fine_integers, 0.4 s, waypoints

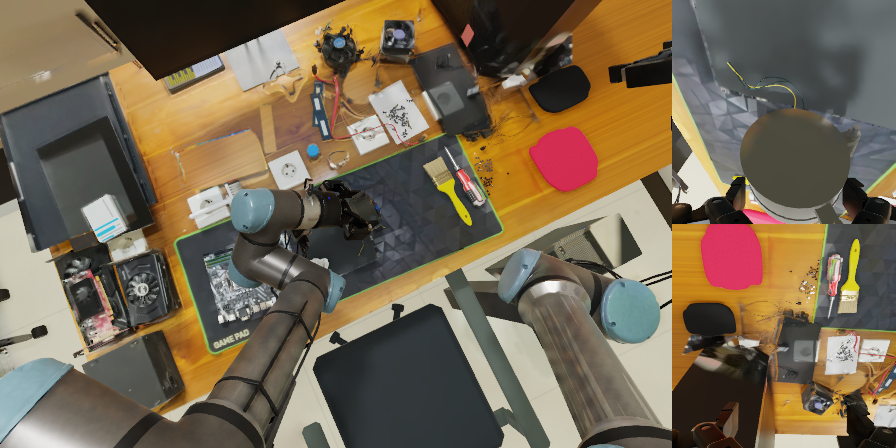R 375 -485 424, 46 0 -89, -1 100 0, 88. L 393 -87 94, -15 -71 -69, 97 3 -25, 81. Camera 269 46 895, 15 -7 -99, -42 -91 0
37506,-48489,42354,-70,26583,2,8759,39307,-8719,9423,16982,19383,-9748,8088

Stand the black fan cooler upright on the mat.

37507,-48489,42355,-71,26583,2,8760,39166,-8591,9043,17029,19362,-9765,4065
